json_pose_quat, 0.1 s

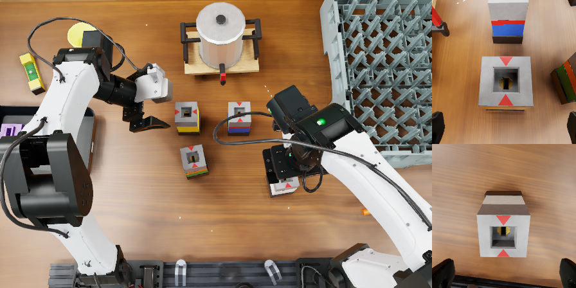R 213 -132 149, 0 0 -100, 16 -99 0, 81. L 370 143 130, 1 -70 -71, -100 -1 -1, 92. Camera 33 24 898, 30 0 -95, -1 -100 -1
{"right": {"position": [0.213, -0.132, 0.149], "rotation": [0.002, -0.997, -0.081, 0.001], "gripper": 0.081}, "left": {"position": [0.370, 0.143, 0.130], "rotation": [0.264, 0.656, -0.653, 0.272], "gripper": 0.092}}

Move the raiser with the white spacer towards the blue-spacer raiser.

{"right": {"position": [0.200, -0.135, 0.117], "rotation": [-0.005, -0.997, -0.077, 0.014], "gripper": 0.082}}
